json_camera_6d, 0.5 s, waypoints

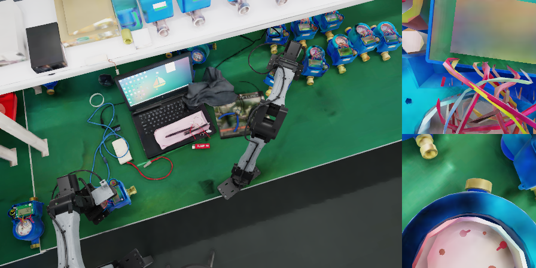R 374 -298 1293, 26 -22 94, 90 40 -15, 96. L -378 262 1107, 21 17 96, 62 74 -26, 91. Camera 1274, 0 -34 -94
{"right": {"position": [0.374, -0.298, 1.293], "rotation": [0.346, -0.888, -0.301, 0.902, 0.404, -0.154], "gripper": 0.096}, "left": {"position": [-0.378, 0.262, 1.107], "rotation": [0.758, -0.650, -0.049, 0.619, 0.741, -0.262], "gripper": 0.091}}

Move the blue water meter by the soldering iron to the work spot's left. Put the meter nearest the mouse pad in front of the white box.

{"right": {"position": [0.234, -0.245, 1.216], "rotation": [0.053, -0.922, -0.384, 0.997, 0.067, -0.024], "gripper": 0.056}, "left": {"position": [-0.462, 0.272, 1.084], "rotation": [0.211, -0.978, 0.003, 0.976, 0.210, -0.059], "gripper": 0.050}}
